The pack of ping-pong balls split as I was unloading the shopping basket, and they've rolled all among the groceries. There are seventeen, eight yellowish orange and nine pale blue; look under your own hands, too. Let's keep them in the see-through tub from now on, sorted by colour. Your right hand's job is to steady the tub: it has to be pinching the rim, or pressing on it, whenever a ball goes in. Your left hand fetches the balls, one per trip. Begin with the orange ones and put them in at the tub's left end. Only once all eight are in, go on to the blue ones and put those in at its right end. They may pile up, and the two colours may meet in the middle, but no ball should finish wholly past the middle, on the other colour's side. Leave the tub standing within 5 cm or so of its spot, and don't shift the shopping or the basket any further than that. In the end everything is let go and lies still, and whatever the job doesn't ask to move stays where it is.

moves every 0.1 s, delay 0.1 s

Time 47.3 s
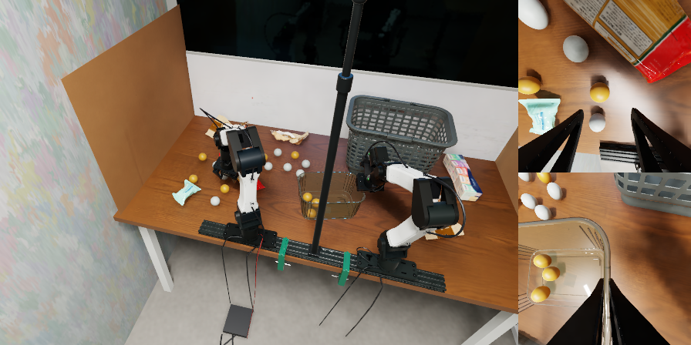C542 R601729476488585551599512503007 L466738496492599512593511466059

R500503498 L497504498
R500503498 L497502498
R501503498 L497502499
R501503498 L497501499
R500503498 L497501498
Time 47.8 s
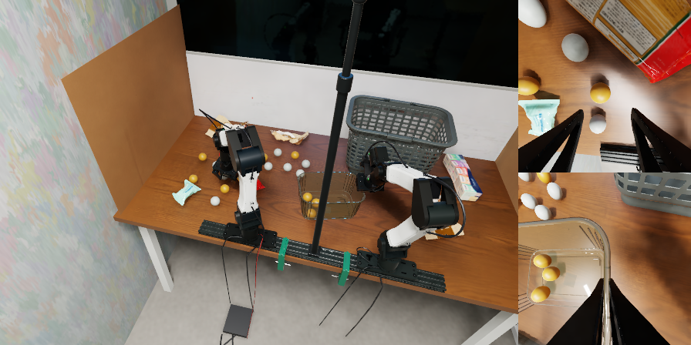C542 R601729476488585551599512503007 L466739496493599511593511466059

R500503498 L498501499
R500503498
R500503498
R500503498
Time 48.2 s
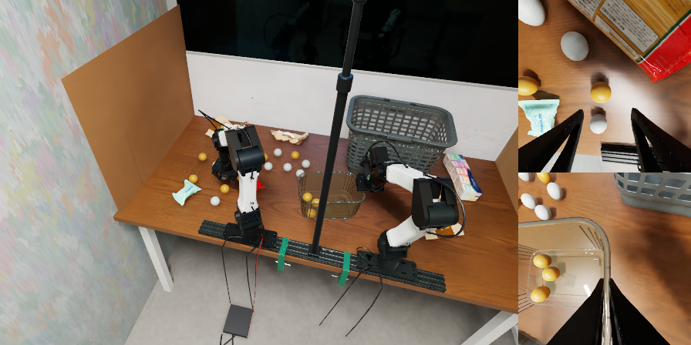C542 R601729476488585551599512503007 L465739496493599511593510465059

R500503498
R500503498
R501503498
R501503498 L495510502
R500503498 L490519503
R500503498 L493518500
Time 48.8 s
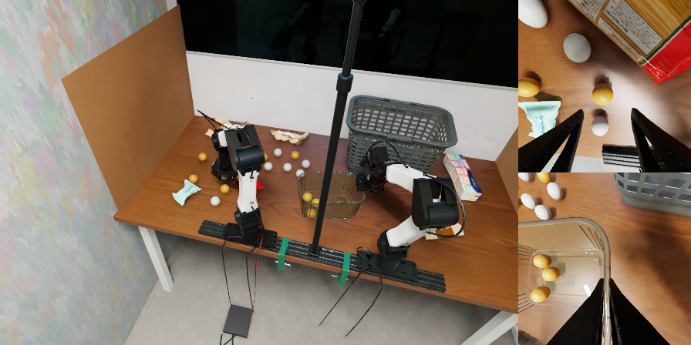C542 R601729476488585551599512503007 L464741497493599512593511465059

R500503498 L496518498
R500503498 L497516501
R500503498 L497515500
R500503498 L499514499
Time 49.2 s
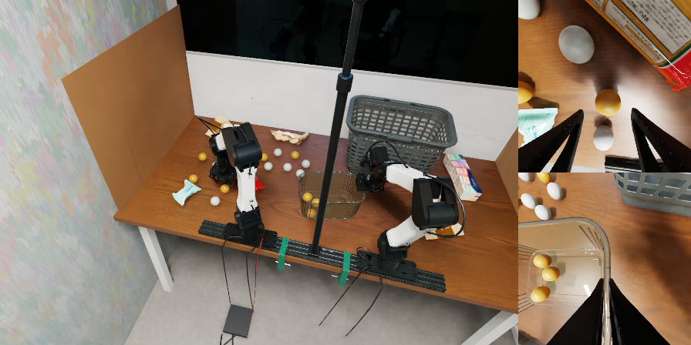C542 R601729476488585551599512503007 L462746498493599512593511466059

R500503498 L499512500
R501503498 L499511500
R501503498 L500509498
R500503498 L500508499
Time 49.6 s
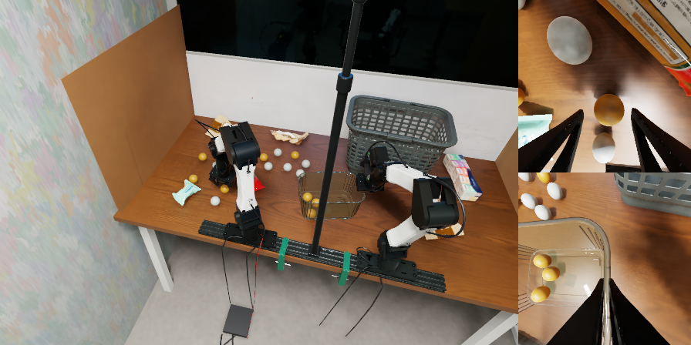C542 R601729476488585551599512503007 L461750498493599511593510465059

R500503498 L500508499
R500503498 L500509500
R500503498 L500509499
R500503498 L501506499
